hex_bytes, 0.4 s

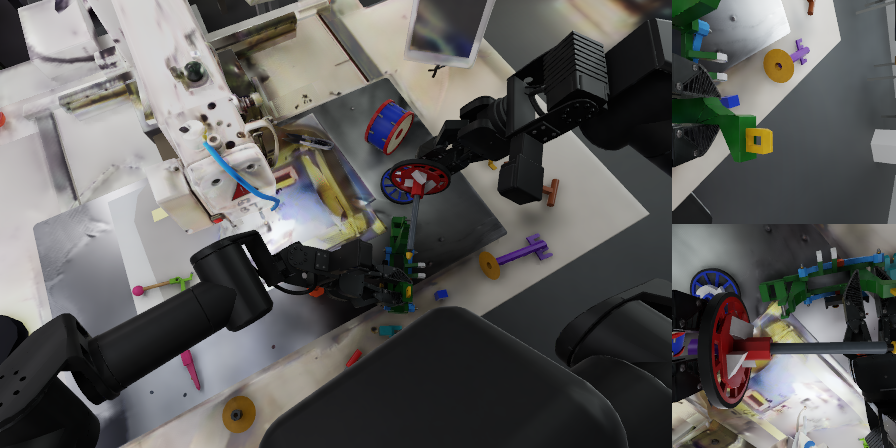R 145 528 332, -45 89 9, -87 -46 18, 20. L 129 690 160, 86 50 -7, -8 0 -100, 22. Camera 757, 0 92 39, 100 0 0

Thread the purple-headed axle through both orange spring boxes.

800800800800800800FFF88B8027B18007FF801FFF
